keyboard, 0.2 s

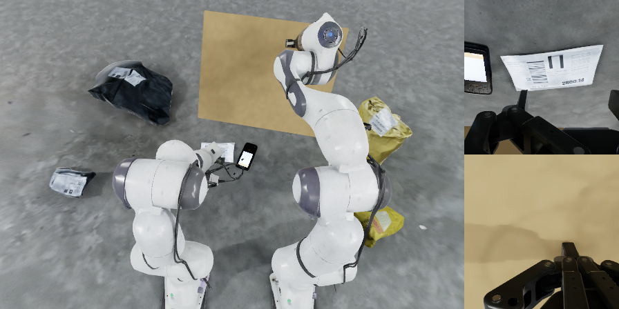R 261 661 916, -1 64 76, -100 0 -2, 0. L -97 1098 663, 11 82 56, -98 1 17, 88. Camera 1220, 1 85 53, 100 -1 0

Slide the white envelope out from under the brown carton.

R> d2 r2 w5 L> d2 f6 w3
